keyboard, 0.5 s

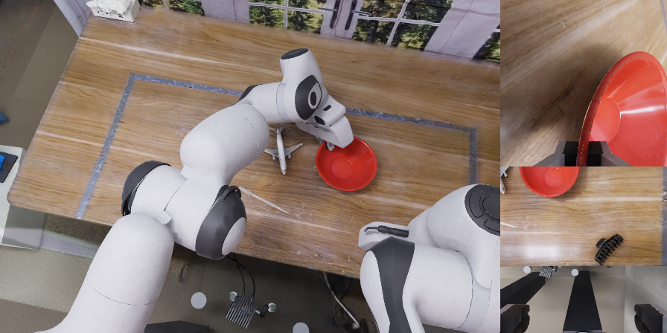R 291 726 100, 0 100 -5, 98 -1 -21, 78. L 214 974 433, 39 79 -48, 50 -62 -61, 5. Camera 1022, 0 94 35, 100 0 0

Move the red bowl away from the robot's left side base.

L> r15 x5
